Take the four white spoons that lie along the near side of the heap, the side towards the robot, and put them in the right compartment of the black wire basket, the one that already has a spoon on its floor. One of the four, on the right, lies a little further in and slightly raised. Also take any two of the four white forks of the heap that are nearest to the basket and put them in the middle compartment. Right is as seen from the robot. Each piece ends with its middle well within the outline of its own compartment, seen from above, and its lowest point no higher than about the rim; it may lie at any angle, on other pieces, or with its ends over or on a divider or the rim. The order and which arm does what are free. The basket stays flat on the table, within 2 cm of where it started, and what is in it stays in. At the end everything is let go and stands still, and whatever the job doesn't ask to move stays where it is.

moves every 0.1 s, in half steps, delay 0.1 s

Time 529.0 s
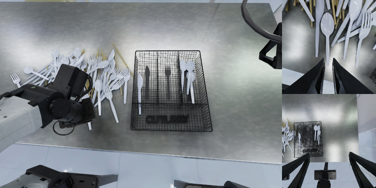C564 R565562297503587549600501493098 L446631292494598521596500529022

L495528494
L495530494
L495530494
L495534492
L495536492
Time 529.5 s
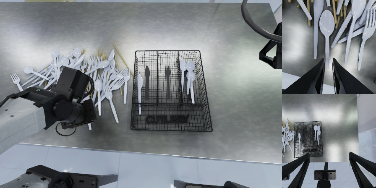C564 R565562297503587549600501493098 L446634292494598521596499529022

L495534494
L495528494
L495528494
L495530492
L493534491
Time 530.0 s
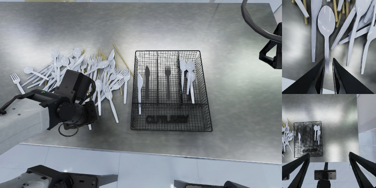C564 R565562297503587549600501493098 L446638292494598521596499529022

L493534491
L500500500500500500500
L500500500
hold
hold
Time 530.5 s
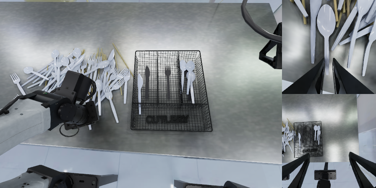C564 R565562297503587549600501493098 L446638293494597522596499529022

L498502498500500500484
L498502498500500500484
L500502498500500500493
hold
hold
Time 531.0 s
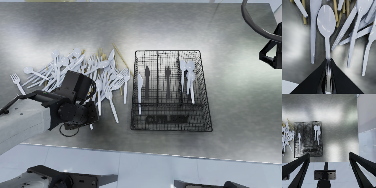C564 R565562297503587549600501493098 L446638293494597522596499529009

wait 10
L498476500
L498450500
L500406500
L502372504
L500402498
L495450484490500503500
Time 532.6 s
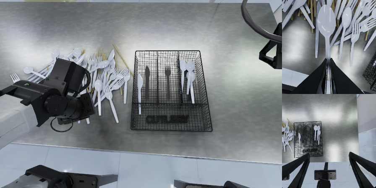C564 R565562297503587549600501493098 L447624296496596527596496529009

L489496471484500505500
L492504477486500503500
L497500490492500503500
L500498496
hold
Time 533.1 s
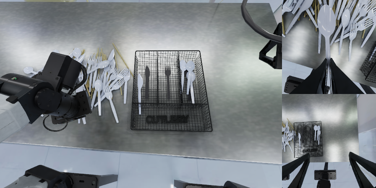C564 R565562297503587549600501493098 L446621293494597522596499529009

L500494504
L501494506
L500496504
hold
hold
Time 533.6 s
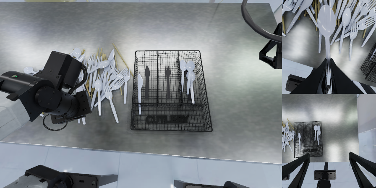C564 R565562297503587549600501493098 L446621293494598521596500529009

L531498509500504498500
L560498515500506498500
L582500521500508496500
L588500520502506496500
L584500523504502496500
L586498524504502496500
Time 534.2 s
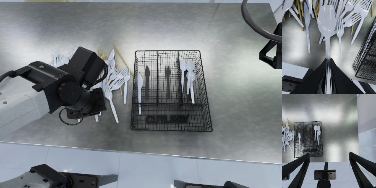C564 R565562297503587549600501493098 L459620295496598519598500522009

L587498526504502496500
L587500526504502496500
L586500524504504496500
L586500524502504496500
L588500524502504496500
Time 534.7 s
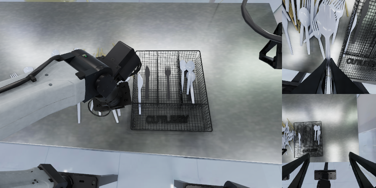C564 R565562297503587549600501493098 L477620299499598520599498516009

L588502522502504496500
L586504519500506496500
L584504517500506496500
L584504517498506498500
L583506513498506498500
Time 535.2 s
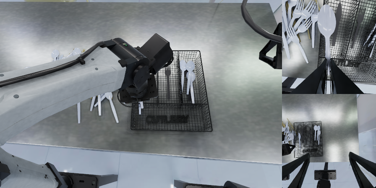C564 R565562297503587549600501493098 L495619305503598522599494511009

L585506511496508498500
L581508509496508498500
L581508509494508499500
L581510507494508501500
L581512505494510501500
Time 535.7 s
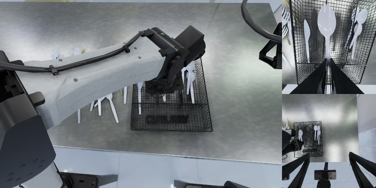C564 R565562297503587549600501493098 L514618310507597523599491506009

L581516503492510501500
L580518501492510501500
L581518503492510501500
L570536500490508503500
L556548495490506503500
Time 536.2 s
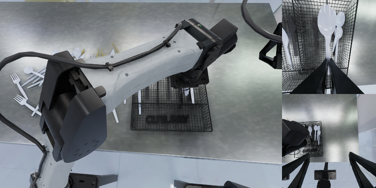C564 R565562297503587549600501493098 L533619315511597523599489499009

L533552489490504505500
L515554485490504505500
L507550487492502503500
L505546490494502501500
L505550490
